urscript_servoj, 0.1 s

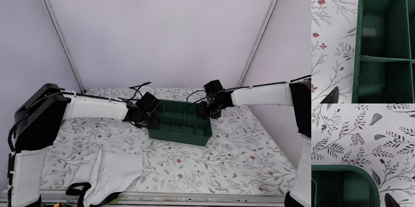R joints 24 114 75 -20 9 31, 456 -245 58, 54 5 -84, -16 -97 -17, 55. L joints -47 123 85 -22 -16 -38, 387 50 56, 55 -20 -81, -13 -98 15, 54. Camera -91 5 579, 77 3 -64, 2 -100 -2
servoj([0.4257, 1.9906, 1.3087, -0.3477, 0.1533, 0.5447]) # right
rq_move(108) # right
servoj([-0.8158, 2.1416, 1.4909, -0.3772, -0.2720, -0.6575]) # left
rq_move(109) # left

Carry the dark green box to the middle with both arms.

servoj([0.4207, 1.9767, 1.3145, -0.3927, 0.1735, 0.5271]) # right
servoj([-0.8121, 2.1227, 1.4989, -0.4152, -0.2781, -0.6393]) # left
rq_move(107) # left
